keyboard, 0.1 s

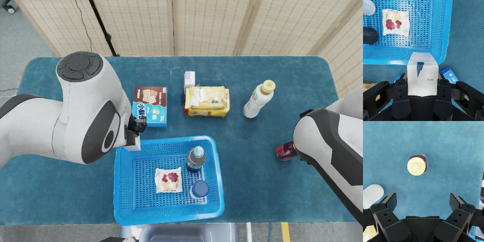R 363 634 177, -1 100 1, -4 0 -100, 85. L -152 612 197, 0 100 -1, -99 0 -11, 37. Camera 854, 1 93 36, 100 -1 0

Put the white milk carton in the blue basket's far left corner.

R> d6 f1 L> d3 f3 s6 x37
